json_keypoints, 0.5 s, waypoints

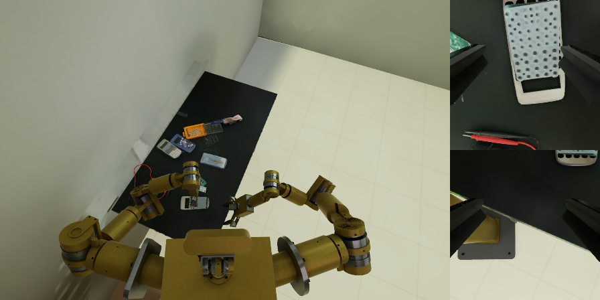R 245 -31 55, 1 50 -86, 100 -2 0, 81. L 348 117 41, -1 1 -100, -98 18 1, 76. Camera -113 -6 1324, 51 -2 -86, -3 -100 1
{"right": {"points": [243.6, -91.5, 158.6, 194.7, -30.0, 54.8, 295.4, -31.8, 55.2]}, "left": {"points": [348.8, 115.7, 161.2, 300.9, 125.6, 41.7, 395.0, 108.8, 40.8]}}

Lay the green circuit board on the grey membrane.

{"right": {"points": [243.5, -91.4, 158.6, 194.1, -29.9, 54.8, 295.9, -31.8, 55.2]}, "left": {"points": [447.4, 120.3, 161.2, 407.4, 156.4, 41.1, 487.7, 84.1, 41.3]}}
